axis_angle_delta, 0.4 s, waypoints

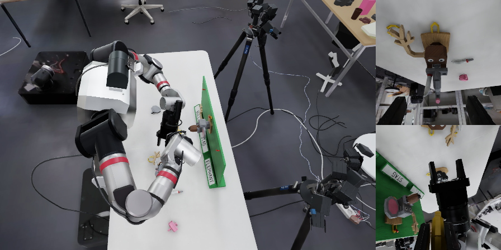R 254 -121 342, -6 65 -76, -91 28 31, 16. L 192 -51 177, -25 -55 -80, 90 -43 1, 75. Camera 231 -695 1285, 7 57 -82, 99 -13 0

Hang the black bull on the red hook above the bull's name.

right position: 0.0 0.0 0.0; gripper: 0.0
left position: -0.2 4.2 -2.3; rotation: 0.18 -0.57 -0.80 23.3; gripper: 7.6
